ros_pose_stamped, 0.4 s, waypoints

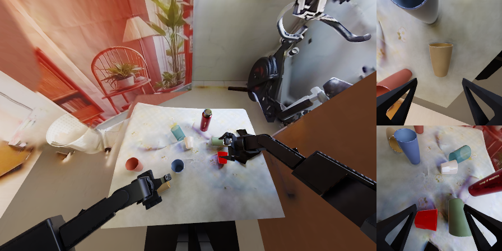R 442 -159 125, 15 68 -72, 99 -7 14, 98. L 244 192 123, 9 0 -100, -89 -45 -8, 92. Base. Camera 217 24 760, 50 0 -87, 0 -100 0
right_pose: {position: {x: 0.4415, y: -0.1592, z: 0.1255}, orientation: {x: -0.661, y: -0.649, z: -0.315, w: 0.206}}
right_gripper: {position: 0.0982}
left_pose: {position: {x: 0.2444, y: 0.1917, z: 0.1229}, orientation: {x: -0.851, y: 0.523, z: -0.040, w: 0.025}}
left_gripper: {position: 0.0922}
base: {forward: 0.0000, left: 0.0000, turn_left: 0.000}

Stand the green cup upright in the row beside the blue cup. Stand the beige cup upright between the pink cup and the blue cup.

right_pose: {position: {x: 0.4957, y: -0.2262, z: 0.1236}, orientation: {x: -0.684, y: -0.680, z: -0.224, w: 0.139}}
right_gripper: {position: 0.1000}
left_pose: {position: {x: 0.2411, y: 0.1916, z: 0.1139}, orientation: {x: -0.852, y: 0.521, z: -0.034, w: 0.027}}
left_gripper: {position: 0.0915}
